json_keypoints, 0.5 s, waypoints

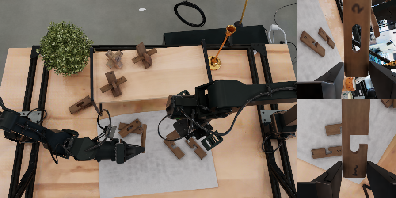R -16 -113 176, -4 14 -99, 84 53 4, 28. L -80 43 140, 7 -97 -22, -28 -23 93, 28. Camera -201 26 926, 35 -2 -94, -2 -100 1
{"right": {"points": [-11.0, -129.5, 294.3, -36.4, -125.7, 174.6, 4.0, -100.1, 176.5]}, "left": {"points": [-88.1, 159.4, 166.3, -86.1, 37.1, 161.9, -72.9, 48.3, 117.2]}}

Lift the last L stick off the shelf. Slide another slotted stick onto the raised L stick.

{"right": {"points": [-19.6, -130.9, 295.4, -33.5, -119.0, 176.4, -16.8, -108.0, 177.3]}, "left": {"points": [-99.2, 136.3, 161.2, -91.5, 16.3, 154.3, -88.7, 19.4, 134.2]}}
